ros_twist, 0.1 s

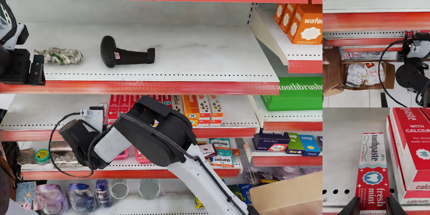R 406 152 18, 93 -1 -36, -1 -100 2, 23. L 275 276 315, 50 1 -87, -2 -100 -2, 97. Camera -223 -16 702, 72 -4 -69, -4 -100 2

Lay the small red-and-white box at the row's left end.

right_twist: {linear: {x: 0.003, y: 0.005, z: 0.000}, angular: {x: 0.00, y: 0.00, z: 0.00}}
right_gripper: {position: 0.018}
left_twist: {linear: {x: 0.000, y: 0.000, z: 0.000}, angular: {x: 0.00, y: 0.00, z: 0.00}}
left_gripper: {position: 0.098}
